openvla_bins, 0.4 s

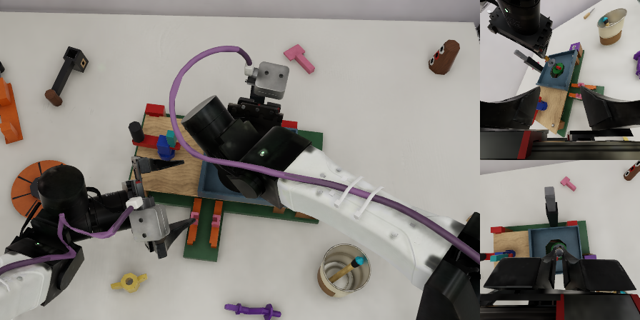R 28 -38 810, 17 -44 88, 97 21 -9, 12. L -90 51 779, 92 -21 32, 19 98 9, 91. Camera 863, 4 -44 -90

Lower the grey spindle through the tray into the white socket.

128 128 129 128 128 128 0 128 128 128 128 128 128 254
